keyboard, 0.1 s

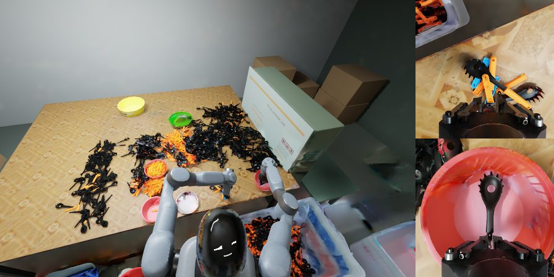R 485 1275 734, 8 100 5, 59 0 -81, 8. L 175 1222 663, 5 96 29, -99 0 16, 23. Camera 1310, 2 71 70, 100 -3 0

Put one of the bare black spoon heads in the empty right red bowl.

R> x8 L> f1 s1
